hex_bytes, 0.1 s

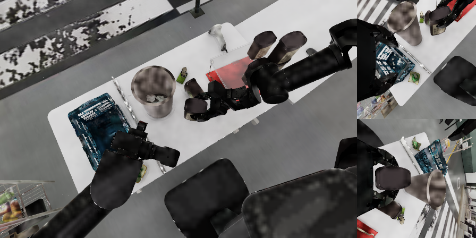R 64 793 297, -72 69 9, 16 4 99, 65. L -154 681 129, -17 96 22, -34 15 -93, 88. Camera 956, 0 95 30, 100 0 0

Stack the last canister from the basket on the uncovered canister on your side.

83188871287680F7AA7A9800800800800800800147
